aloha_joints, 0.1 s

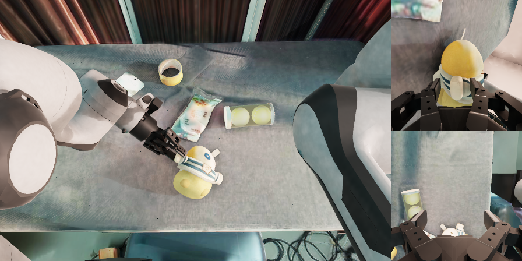R joints 0 -42 -1 -153 -1 112 44, 331 -256 326, 1 0 -100, -100 -1 -1, 85. L joints -1 21 -3 -135 -52 113 4, 370 63 87, -41 -71 -57, -1 -62 78, 45. Camera 110 -21 871, 40 4 -92, 4 -100 -2
[-0.009, 0.372, -0.059, -2.358, -0.906, 1.973, 0.068, 0.53, -0.002, -0.726, -0.016, -2.670, -0.011, 1.960, 0.769, 1.00]

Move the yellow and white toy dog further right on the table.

[-0.005, 0.369, -0.056, -2.357, -0.900, 1.967, 0.066, 0.62, -0.002, -0.726, -0.016, -2.670, -0.011, 1.960, 0.769, 1.00]
